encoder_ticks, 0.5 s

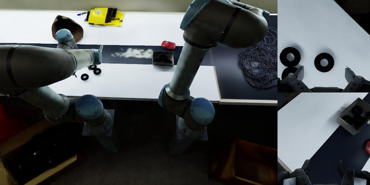R joints 60 -77 103 -97 -84 19, 474 -350 132, -22 26 -94, 76 65 0, 63. L joints 92 -98 144 -136 -90 -38, 308 403 47, 0 0 -100, -66 75 0, 88. Camera -347 -1 976, 49 4 -87, 5 -100 -2
2729,1170,3217,946,1089,2261,63,3096,929,3683,499,1019,1611,88

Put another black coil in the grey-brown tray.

2729,1170,3217,946,1089,2261,63,3093,937,3690,483,1021,1609,63
